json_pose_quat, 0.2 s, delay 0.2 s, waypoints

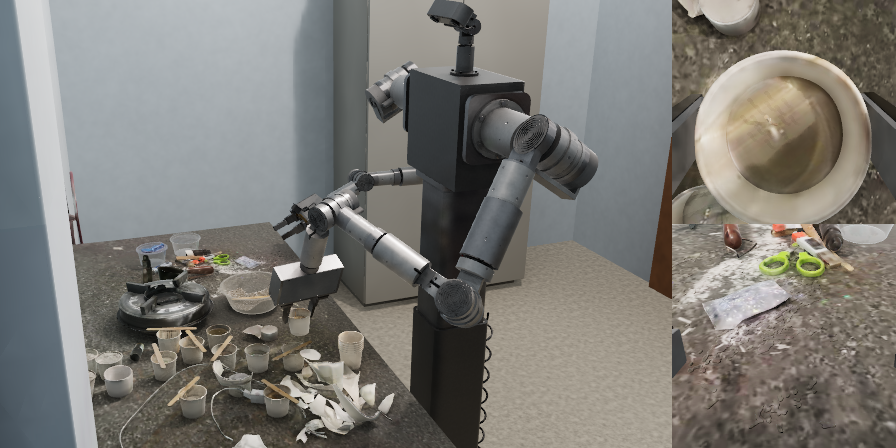R 359 -413 73, 91 2 -42, 0 -100 -3, 80. L 488 168 92, 5 -41 -91, -99 -14 1, 55. Camera 945 1676 887, -32 -88 -34, -94 34 0
{"right": {"position": [0.359, -0.413, 0.073], "rotation": [0.014, -0.842, 0.007, -0.539], "gripper": 0.080}, "left": {"position": [0.488, 0.168, 0.092], "rotation": [0.139, 0.740, -0.640, 0.156], "gripper": 0.055}}

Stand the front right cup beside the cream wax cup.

{"right": {"rotation": [0.013, -0.842, 0.006, -0.539]}, "left": {"position": [0.473, 0.115, 0.116], "rotation": [0.128, 0.784, -0.583, 0.172], "gripper": 0.050}}
